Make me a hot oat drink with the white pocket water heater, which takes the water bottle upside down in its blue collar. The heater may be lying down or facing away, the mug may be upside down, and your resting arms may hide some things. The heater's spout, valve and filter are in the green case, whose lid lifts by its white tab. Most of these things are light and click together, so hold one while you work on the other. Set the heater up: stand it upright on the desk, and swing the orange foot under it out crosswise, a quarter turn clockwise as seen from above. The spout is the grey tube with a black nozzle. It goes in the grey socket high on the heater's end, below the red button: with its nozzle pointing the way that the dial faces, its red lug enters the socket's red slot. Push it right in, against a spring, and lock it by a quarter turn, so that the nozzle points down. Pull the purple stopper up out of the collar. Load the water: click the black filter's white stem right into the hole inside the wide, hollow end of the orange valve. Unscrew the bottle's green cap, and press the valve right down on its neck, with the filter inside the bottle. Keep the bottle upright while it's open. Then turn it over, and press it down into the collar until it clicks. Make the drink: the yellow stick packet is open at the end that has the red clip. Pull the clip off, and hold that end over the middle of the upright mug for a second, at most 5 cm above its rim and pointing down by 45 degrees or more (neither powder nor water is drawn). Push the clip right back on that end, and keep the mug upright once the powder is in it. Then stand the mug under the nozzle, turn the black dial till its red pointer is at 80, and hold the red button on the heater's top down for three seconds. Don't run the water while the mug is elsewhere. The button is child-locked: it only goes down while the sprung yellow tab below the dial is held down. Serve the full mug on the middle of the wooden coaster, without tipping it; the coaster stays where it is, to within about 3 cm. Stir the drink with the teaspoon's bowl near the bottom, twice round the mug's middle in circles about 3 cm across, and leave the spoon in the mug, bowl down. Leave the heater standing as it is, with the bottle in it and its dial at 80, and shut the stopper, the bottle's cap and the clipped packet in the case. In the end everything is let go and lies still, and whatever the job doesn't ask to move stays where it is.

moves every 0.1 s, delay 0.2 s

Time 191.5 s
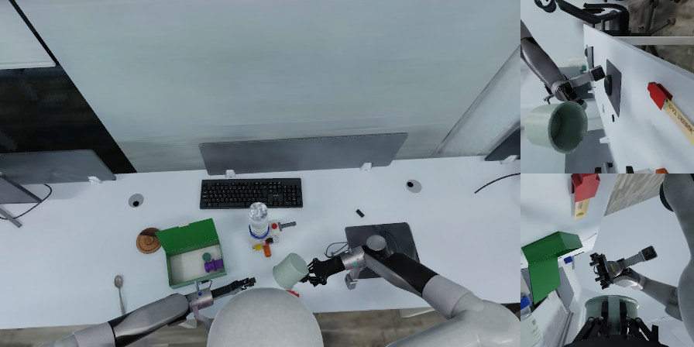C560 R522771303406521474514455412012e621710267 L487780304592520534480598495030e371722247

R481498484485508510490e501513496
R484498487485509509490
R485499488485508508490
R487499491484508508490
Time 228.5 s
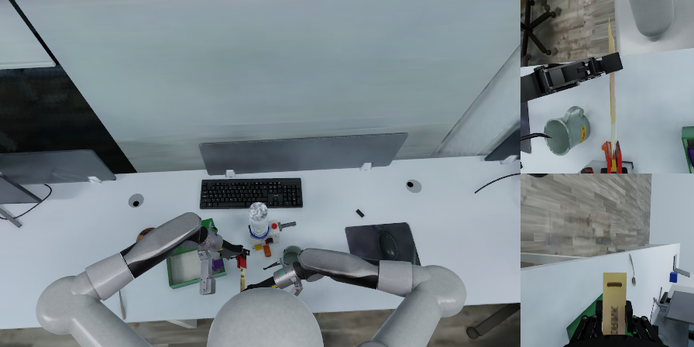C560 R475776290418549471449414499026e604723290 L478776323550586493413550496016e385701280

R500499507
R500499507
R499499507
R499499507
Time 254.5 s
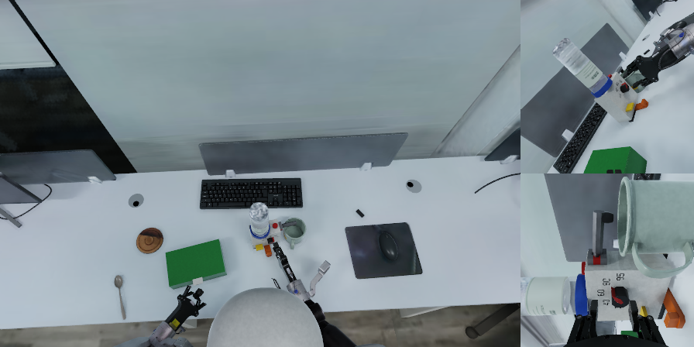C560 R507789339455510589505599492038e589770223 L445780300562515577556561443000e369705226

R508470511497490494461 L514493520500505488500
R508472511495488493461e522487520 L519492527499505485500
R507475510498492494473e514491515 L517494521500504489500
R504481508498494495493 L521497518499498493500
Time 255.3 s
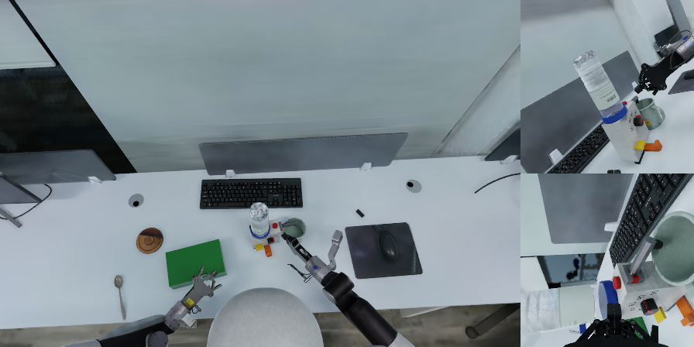C560 R512775345439531573523595479000e603762237 L458778315562503578570542443000e370718242

R501489510496493494500 L530500509495492496500
R501489511495493494500e495502525 L529502510494491496500
R498492509492490492500e489504533 L529506515492486496500e522539527
R494490515492489492500 L534506515492485495500e529547526
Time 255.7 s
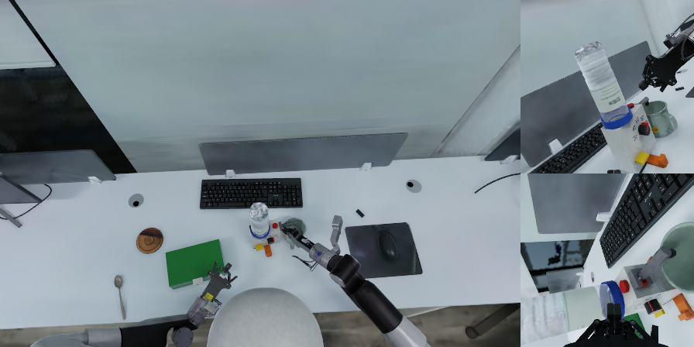C560 R512773348434547558538588472000e604760250 L469781322545510589582534454000e376732255

R489494517493488492500 L531509513491485494500
R482502517493488491500e473503548 L526511513492485493500
R477507517493488491500e466503547 L522512513492485492500
R481501510496492496500 L519514513492485492500e537545496
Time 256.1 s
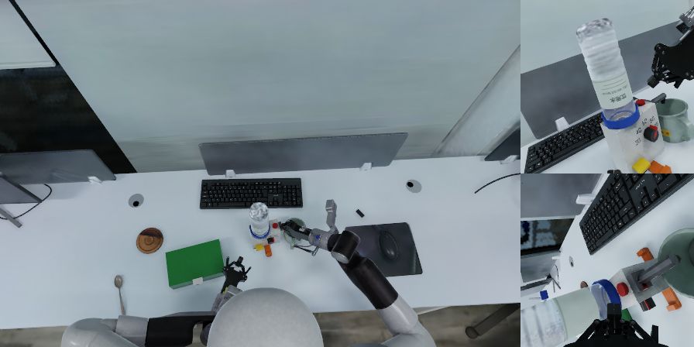C560 R508775354433563540554578468000e598761264 L479785328524519595593522472000e388748262

R492496505 L518513513493485493500e539545487
R498498501 L514517511491483493500
R498500499 L516516512491483492500
L515514511492485492500
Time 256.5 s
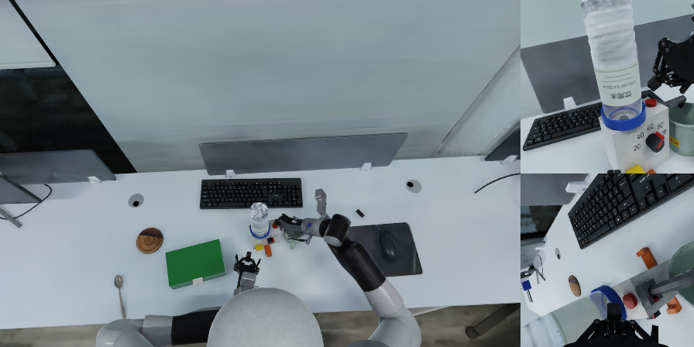C560 R505775356433565536557576468000e593761272 L484790333507527596599513489000e402762260

L511514508493487494500
L509511507495489495500e539522475
Re495504499 L505507503497494497500e526514479
Re495505498 L505507502497495497500
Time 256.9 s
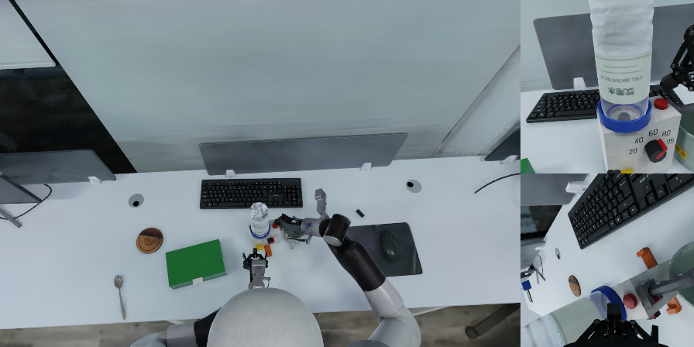C560 R505775356433565536557576469000e592762272 L489795337492535593600505507000e419774252

L504506504497494497500
L506505505497494497500e526508486
L505505504497495498500e527508481
L504508501496495497500
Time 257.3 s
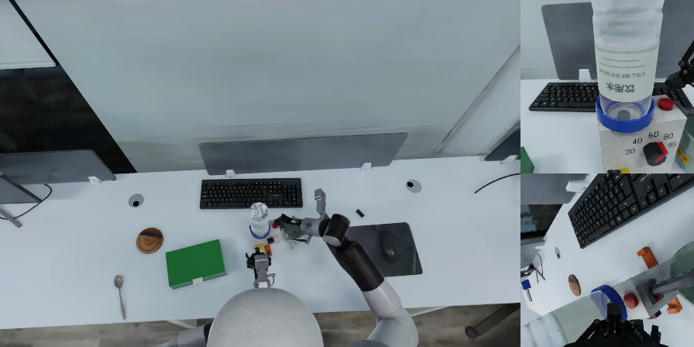C560 R505775356433565536557576469000e591762272 L490796339487538592599502513000e427777248

L504506503497494497500
L503503503498496498500e522504486
L503501502e515503486
L500504498
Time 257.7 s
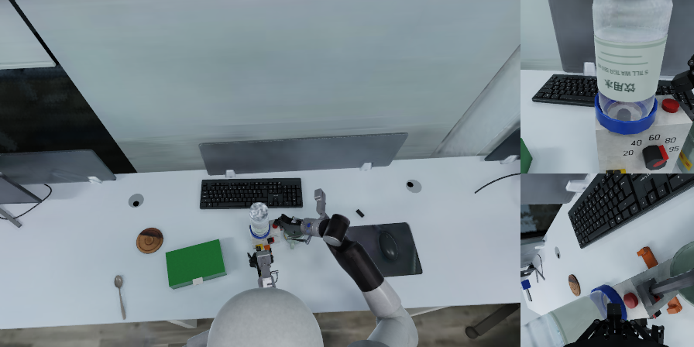C560 R505775356433565536557576469000e591762272 L491798340482542589598500520000e435779243

hold
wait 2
R499504501500499500500 L500507505500498500500
R499509501500498500500 L500513509500497500500
R498512502500498500500 L500513508e515501493
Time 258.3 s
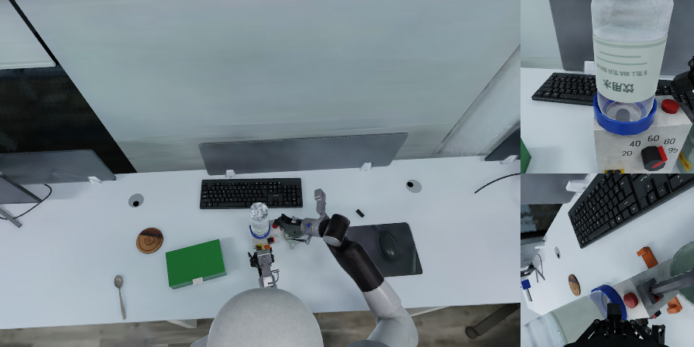C560 R505775356433565536557576470000e591763271 L491800340481543588598500521000e438780240

R498512502499498500500 L500510505e514501488
R499507501 L500513499
R500502501 L500512499
L500508500
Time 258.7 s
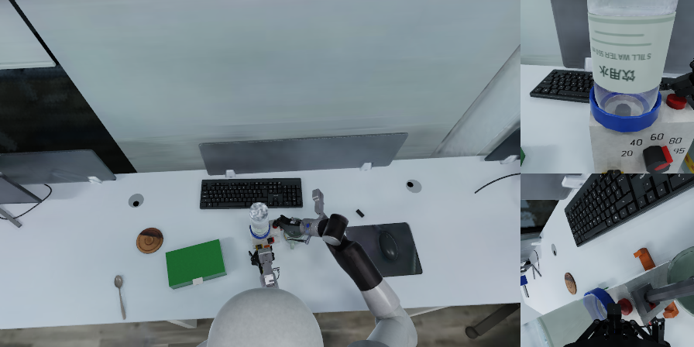C560 R504779356432565533558576471000e591763271 L491804343480542588597500522000e441780238

R499503501 L500505499e507500493
R499506501 L500504499e508500492
R500507500 L499505498
R500508499e495506495 L500504498
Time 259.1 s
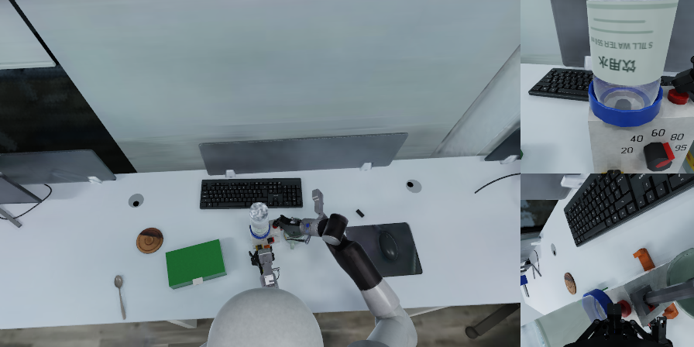C560 R504780356432565534558576471000e590763271 L491805343480541589597500523000e442780237

R500508499e494507495 L500504498
R501509499 L499504498
R501506499 L499504498
R501505499 L500504498e504500496
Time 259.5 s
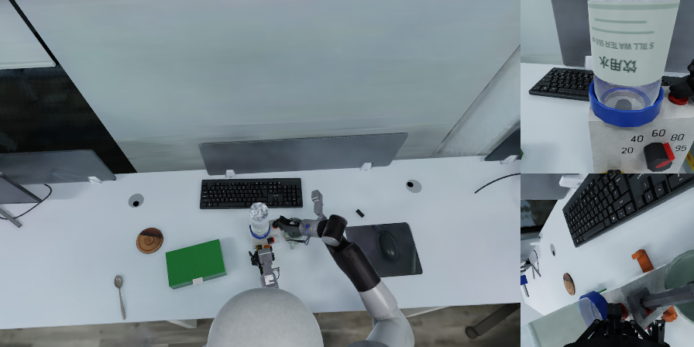C560 R504781356431564534557577472000e589765270 L491805343480541589597500523000e443780236

R501505499 L500504499e504500497
R501505499 L499505499
R501505499 L499504499
R501505499 L500504499
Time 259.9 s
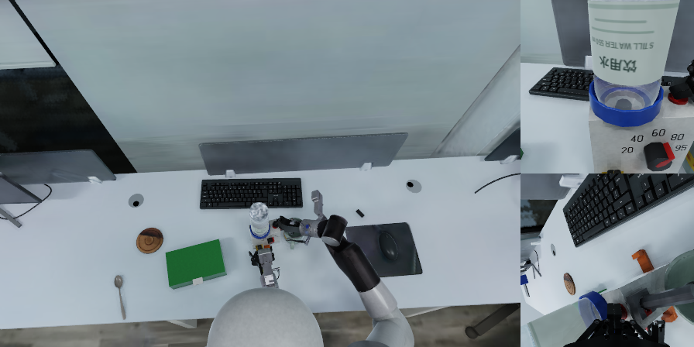C560 R504781356431564534557577472000e589765270 L491805343480541589597500523000e444780235

R501505499 L500504499
R501505499 L499504499
R501505499 L499504499
R501505499 L500504499
R501505499 L500504499
R501505499 L499504499
R501505499 L499504499
R501505499 L500504499
R501505499 L500504499
R501505499 L499504499
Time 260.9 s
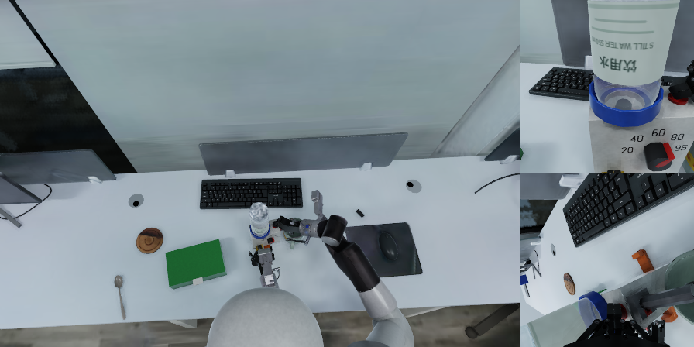C560 R504781356431564534557577472000e589765270 L491805343480541589597500523000e444780235

R501505499 L499504499
R501505499 L500504499
R501505499 L500504499
R501505499 L499504499
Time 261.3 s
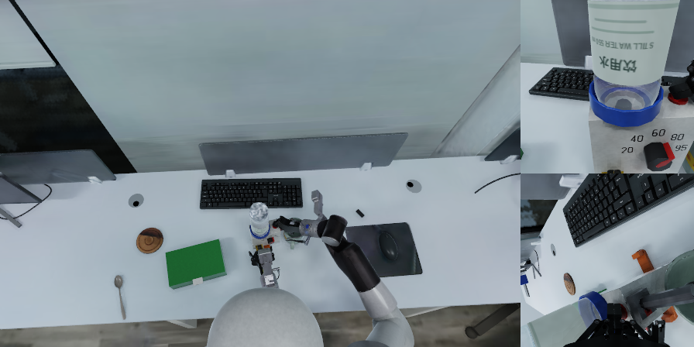C560 R504781356431564534557577472000e589765270 L491805343480541589597500523000e444780235

R501505499 L499504499
R501505499 L500504499
R501505499 L500504499
R501505499 L499504499
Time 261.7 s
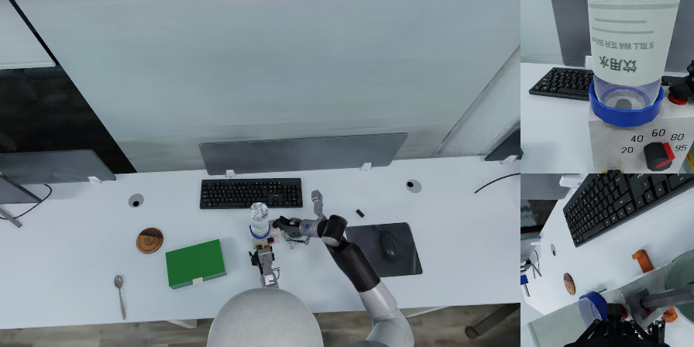C560 R504781356431564534557577472000e589765270 L491805343480541589597500523000e444780235

R501505499 L499504499
R501505499 L500504499
R501505499 L500504499
R501505499 L499504499
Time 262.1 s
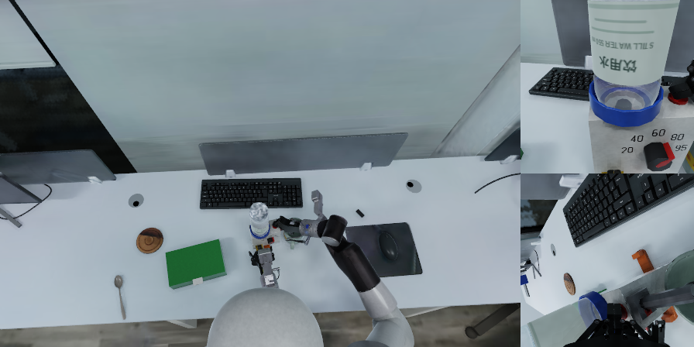C560 R504781356431564534557577472000e589765270 L491805343480541589597500523000e444780235

R501505499 L499504499
R501505499 L500504499
R501505499 L500504499
R501505499 L499504499
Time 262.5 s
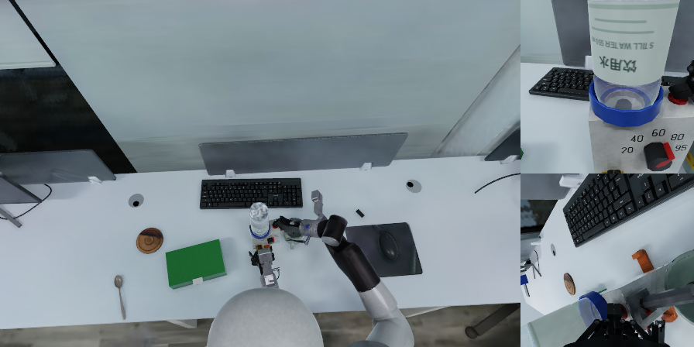C560 R504781356431564534557577472000e589765270 L491805343480541589597500523000e444780235

R501505499 L499504499
R501505499 L500504499
R501505499 L500504499
R501505499 L499504499
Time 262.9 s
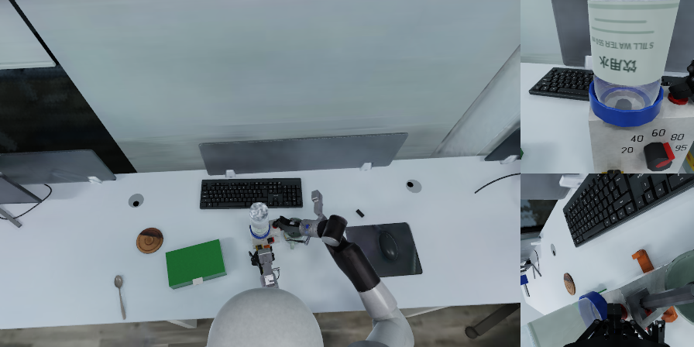C560 R504781356431564534557577472000e589765270 L491805343480541589597500523000e444780235

R501505499 L499504499
R501505499 L500504499
R501505499 L500504499
R501505499 L499504499
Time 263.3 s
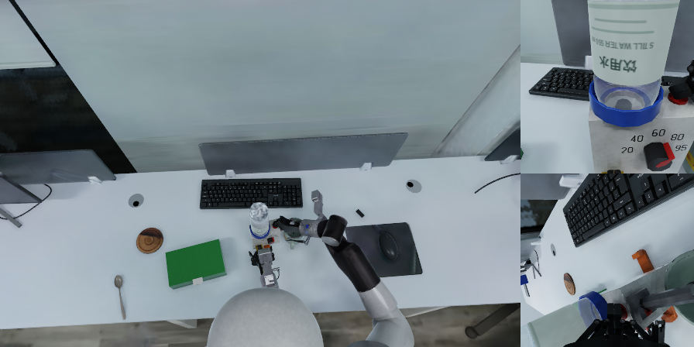C560 R504781356431564534557577472000e589765270 L491805343480541589597500523000e444780235

R501505499 L499504499
R501505499 L500504499
R502494499 L500504499
R503482499 L499504499
R514474497502499500530 L500493498
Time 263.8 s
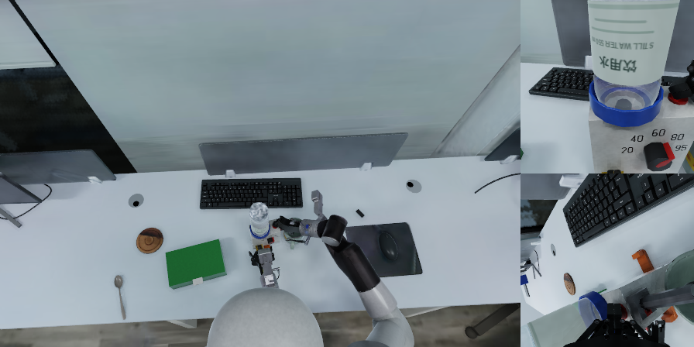C560 R504781356431565533558576470000e589765270 L491805343480542589597500523000e444780235

R525471497504499501530 L500483497499502500500
R535483501508497502524 L501483494499506500500
R533493505511495504506 L502490492499509500500e486500489
R536502506509496503500e525491481 L502494491499510500500e485500488
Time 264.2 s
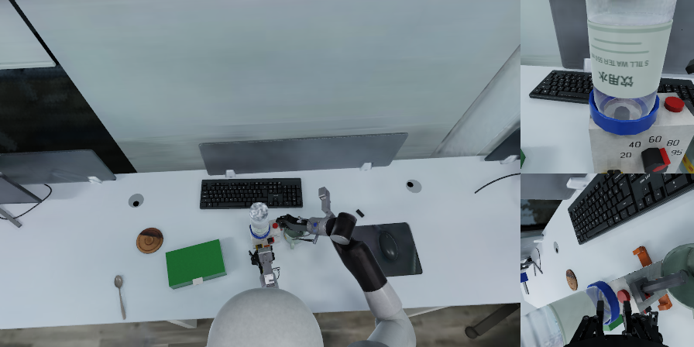C560 R512771355429561534557579478029e593763268 L492800342483543589598500519000e442780234

R538501507509496502500e525489483 L501496491498510500500
R541502507511496502500 L501496491498511500500
R538501507510496503500 L501496492499510500500
R537502506509496503500e512494489 L510496492498510501534
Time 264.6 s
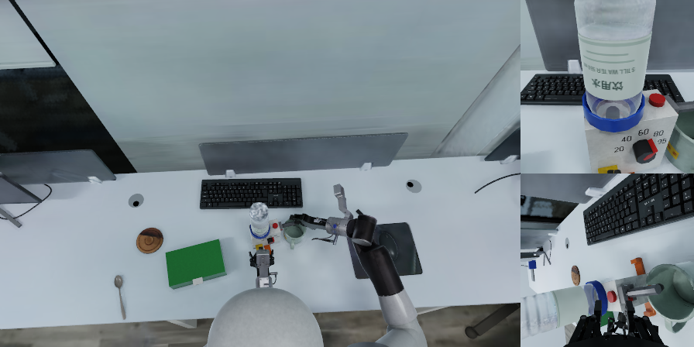C560 R526771358424552538555583495029e598762262 L493798338497545589600500503000e436780231

R537500508511496503500e509495493 L522496491497510501534
R538501507510496502500 L526494493497509500527
R521500504505498502500 L531495496497507499508
R509501502e517483498 L535495499497505499500
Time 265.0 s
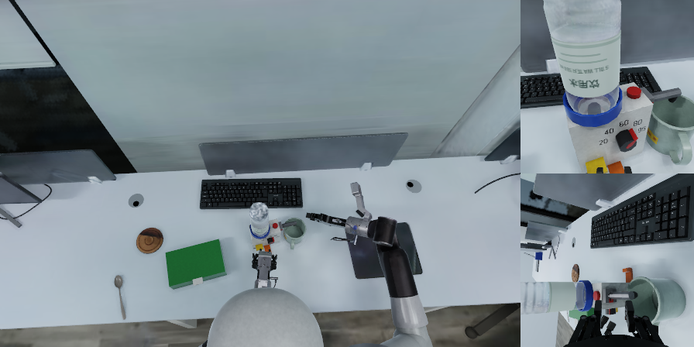C560 R540771360419542540551585512029e603759258 L501797334509549587599501489033e435780232

Re517482499 L534497499497504500500
R503501500 L521497500
R502498500 L517499501499502500500
R501497500e511486500 L517500502e509499513
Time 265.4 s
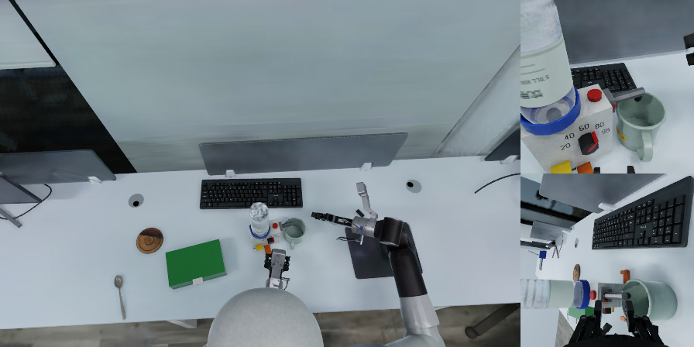C560 R542772360419543540551585512029e608754257 L512797334513552584599501484033e440780235

R500497501e514482500 L517499502499501500500e508499514
R502499500 L514498503499501500500
R501498500 L512499502
R500498500e510485501 L510500501
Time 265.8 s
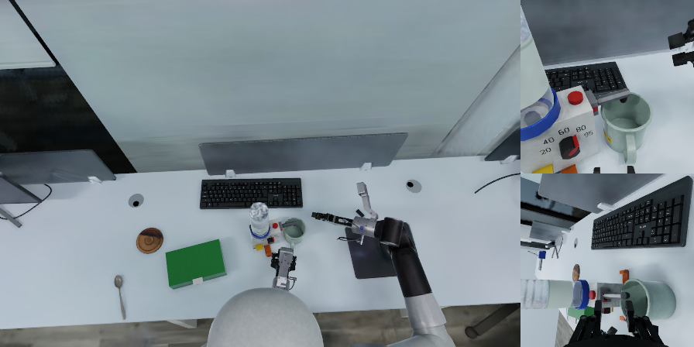C560 R542772360419543540551585512029e611750257 L517797334514554583599500483033e443780238

R500498500e512481502 L509500501500501500500
R502498500 L508499502
R500497501 L508499502499501500500
R499497501 L508499501e501499510
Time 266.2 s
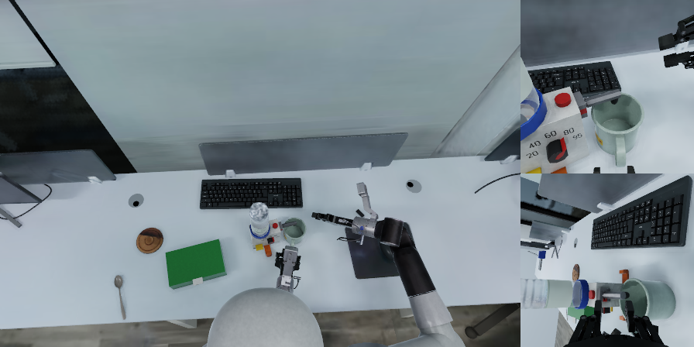C560 R542772360419543540551585512029e613747257 L520797335515554583598500483033e446780240

R500497501e506490502 L504498501e498499509
R500497501e506490501 L501498501
R502498500
R500497500
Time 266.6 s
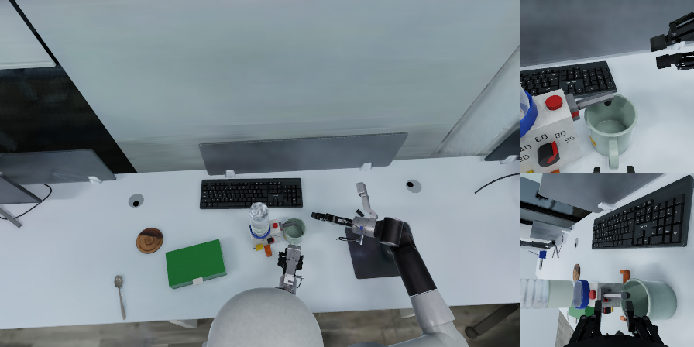C560 R542772360419543540551585512029e615745257 L522797335515555582598500482033e447779242

R500497500
R500498500
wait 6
L501504506
L502507511
L502507513
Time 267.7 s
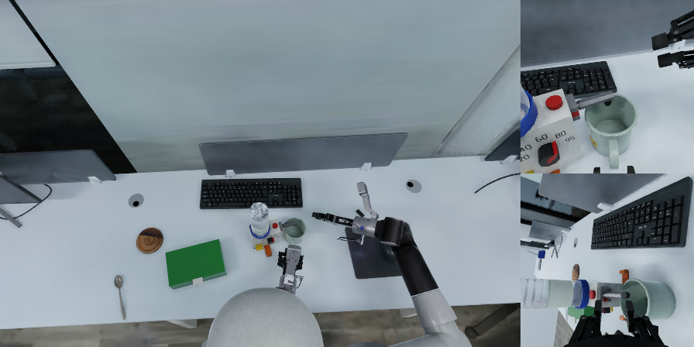C560 R542771360419543540551585513029e615744257 L522798335515555582598500482033e447779243

L502502508
L502502506
L502503506e499498510
L502504507e498498512
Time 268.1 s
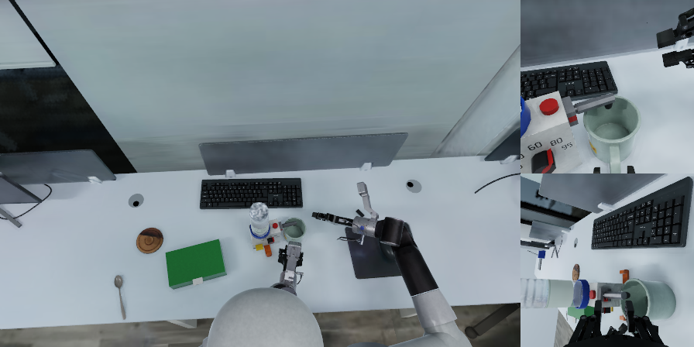C560 R542771360419543540551585513029e615744257 L523800339515555582598500482033e447779246

L501503508
L501504507500499500500
L502503506
L502501503500499500467
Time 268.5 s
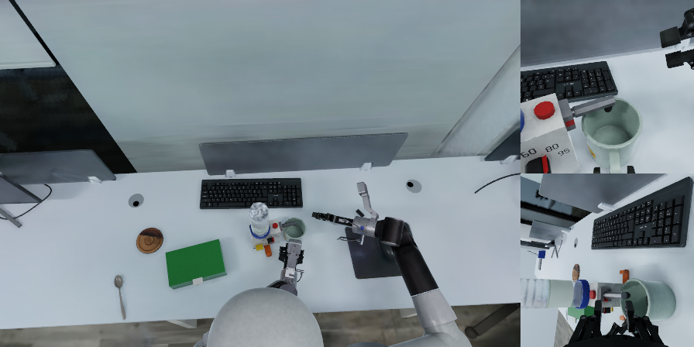C560 R542771360419542540551585513029e615744257 L523801342515555582598500482033e447778248

L501500501500500500467e498499505
L500499501500500500478e497499505
L500499501501500500488
L500500500501500500488
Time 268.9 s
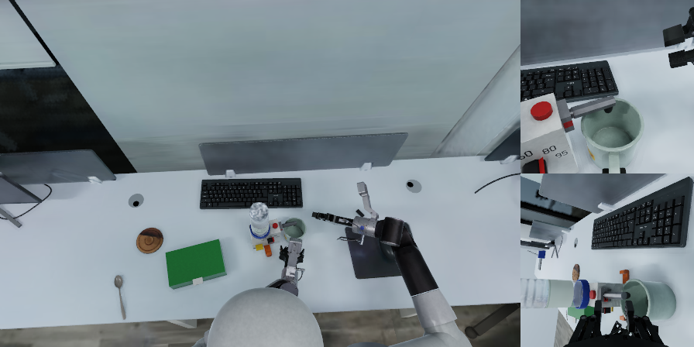C560 R542771360419542540551585513029e615744258 L524802342514555582599500483012e447778249

L500500500500500500488
hold
hold
hold
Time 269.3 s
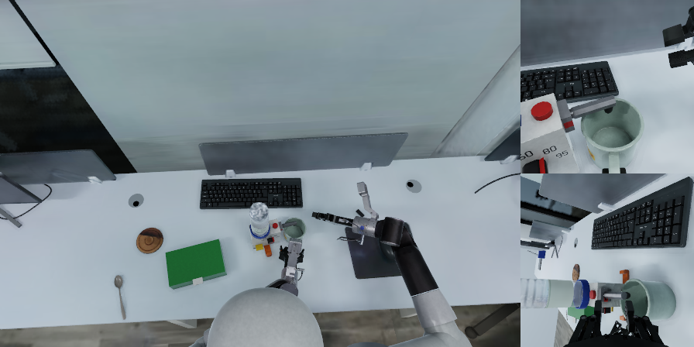C560 R542771360419542540551585513029e615744258 L523802342514555582599500483012e445778250

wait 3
L502498493500505500490
L502496486500510500490
L500498481500515500490
L499500479500518501490
L494500481501519501490
L492498484501519500490
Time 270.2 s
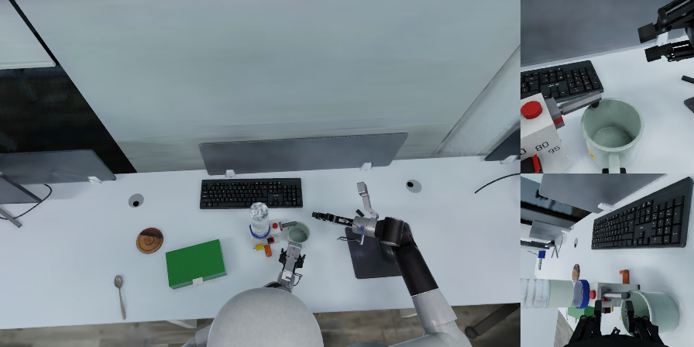C560 R542771360419542540551585513029e615744258 L525801335531555577593499464012e435778250

L485495484501519501490
L480491482501518501490
L474486483501514501490
L471484483501511501490
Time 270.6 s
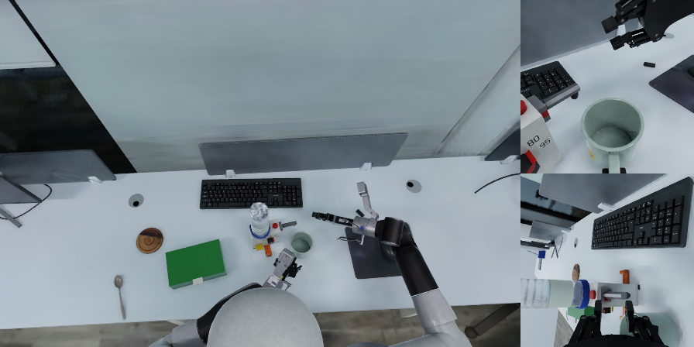C560 R542771360419542540551585513029e615744258 L521799328551555566580498440012e417773252

L475484488501508501490
L473485489501507501490
L471483488501507500490
L471486491501506501490
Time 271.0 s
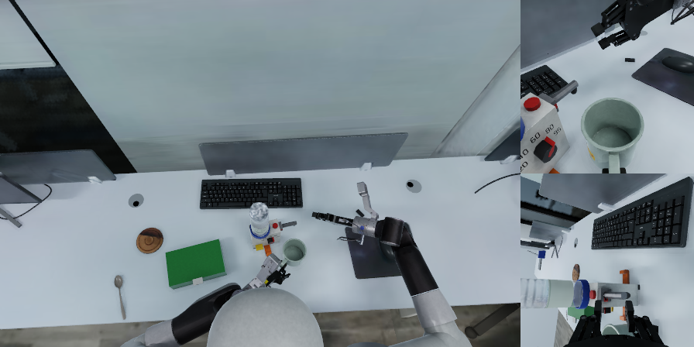C560 R542771360419542540551585513029e615744258 L512792321560555559571499429012e401765251

L470488494501504501490
L466488495501503501490
L468490495500503501490
L468493496
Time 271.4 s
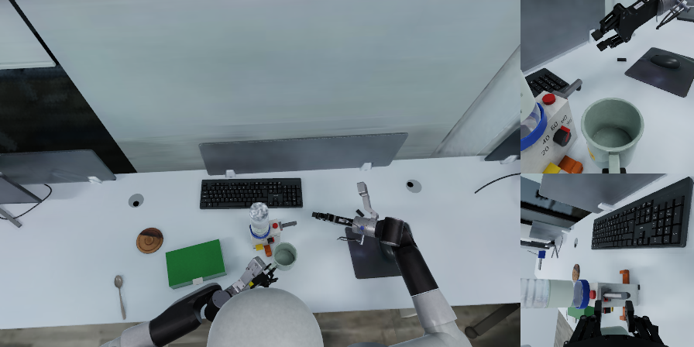C560 R542771360419542540551585513029e615744258 L500787317564554555565499424012e388754248

L465493498501501500490
L467495498
L466496500
L465494501499501501490
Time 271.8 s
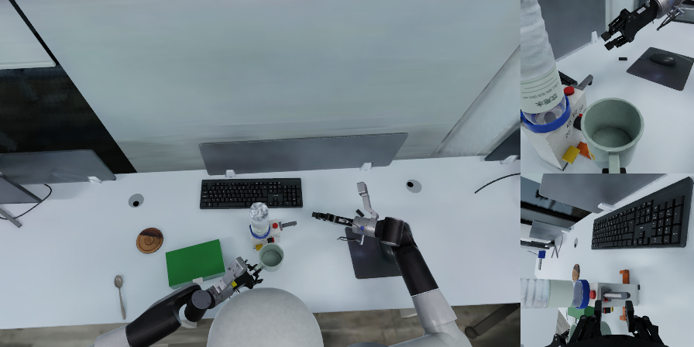C560 R542771360419542540551585513029e615744258 L488784316565554553563500423012e377741242

L466495502
L466496506
L464497509
L466499510
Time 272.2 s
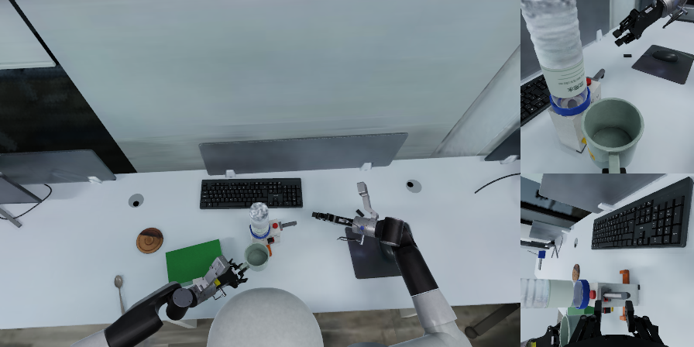C560 R542771360419542540551585513029e615744258 L476781317566554552562499422012e371726237

L467499513
L467499516
L469499517501498501490
L470499518501497501490
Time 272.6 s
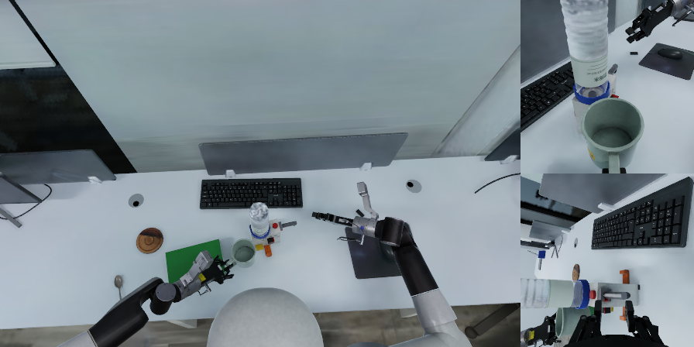C560 R542771360419542540551585513029e615744258 L462780322566554552563499422012e369716234

L469499520500497501490
L471499520501497501490
L471498520501496501490
L469499520500495500490
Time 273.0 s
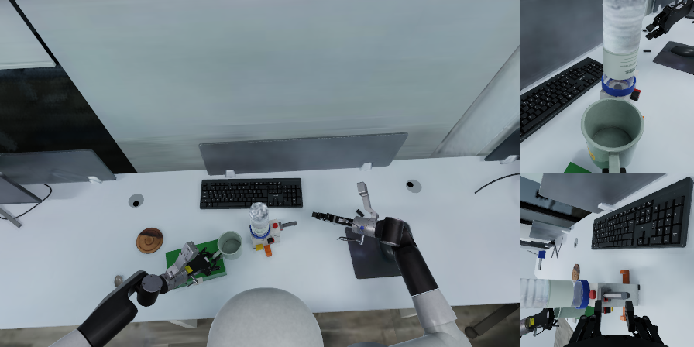C560 R542771360419542540551585513029e615744258 L451780329564555555565499424012e368712234

L471498519501495500490
L471498518501494501490
L469498519500492501490
L471499518500492501490
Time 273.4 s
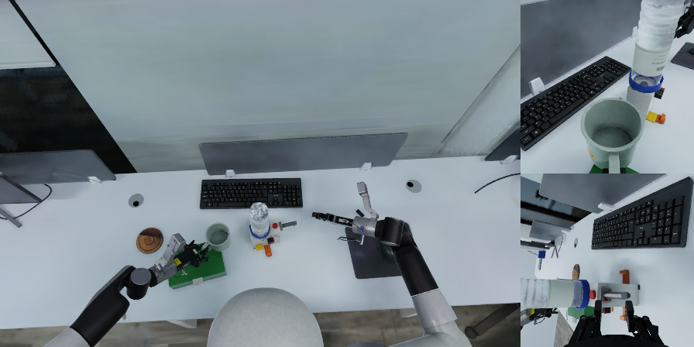C560 R542771360419542540551585513029e615744258 L442780336560555558570499429012e368711233

L470499518501491500490
L467499519501490500490
L470500516500491501490
L469501513500489501490
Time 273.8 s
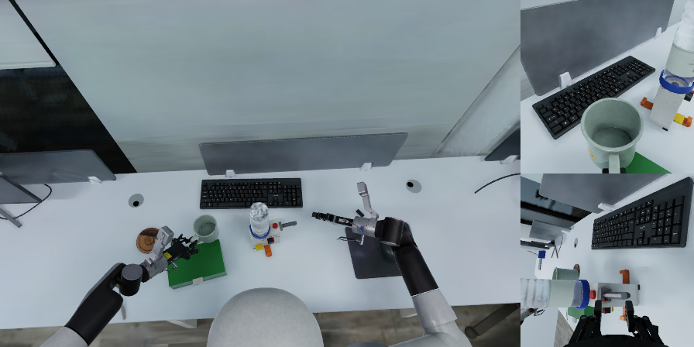C560 R542771360419542540551585513029e615744258 L430780343552554566579499438012e368710233

L465501513501486500490
L469503509500488501490
L470505503499486501490
L466506500500483500490
